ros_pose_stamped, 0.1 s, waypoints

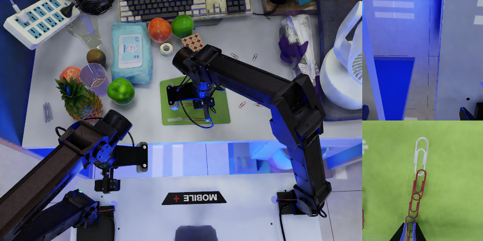R 309 -40 17, -3 -1 -100, 100 9 -3, 7. L 125 217 76, 0 1 -100, -100 3 0, 87. Camera -31 36 871, 32 -1 -95, -6 -100 -1
right_pose: {position: {x: 0.3087, y: -0.0405, z: 0.0174}, orientation: {x: -0.676, y: -0.737, z: 0.014, w: 0.004}}
right_gripper: {position: 0.0074}
left_pose: {position: {x: 0.1247, y: 0.2165, z: 0.0757}, orientation: {x: -0.697, y: 0.717, z: 0.003, w: 0.006}}
left_gripper: {position: 0.0865}

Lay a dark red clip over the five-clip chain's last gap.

right_pose: {position: {x: 0.3104, y: -0.0397, z: 0.0201}, orientation: {x: -0.673, y: -0.740, z: 0.006, w: 0.000}}
right_gripper: {position: 0.0000}
left_pose: {position: {x: 0.1252, y: 0.2160, z: 0.0755}, orientation: {x: -0.699, y: 0.715, z: 0.006, w: 0.003}}
left_gripper: {position: 0.0874}
